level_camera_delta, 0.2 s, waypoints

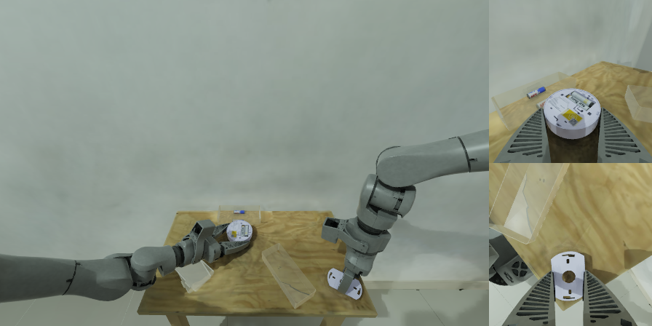R 288 612 308, 1 100 -1, 58 0 82, 52. L -38 630 487, 67 43 61, 67 0 -74, 98. Base. Camera 658, -1 54 84, 100 1 0

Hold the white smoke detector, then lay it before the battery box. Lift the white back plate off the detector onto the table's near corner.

R499512499501500500497 L503503498500501501495 B499500500
